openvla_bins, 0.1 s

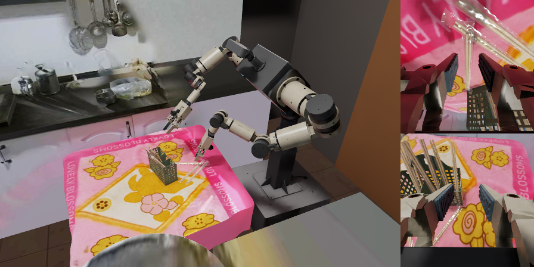R -188 -20 1664, -63 77 6, -52 -48 71, 36. L -18 135 1698, -42 74 53, -5 56 -82, 28. Camera 1125, 0 -83 -56

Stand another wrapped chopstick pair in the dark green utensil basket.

128 128 128 128 128 128 123 124 133 133 128 129 126 91
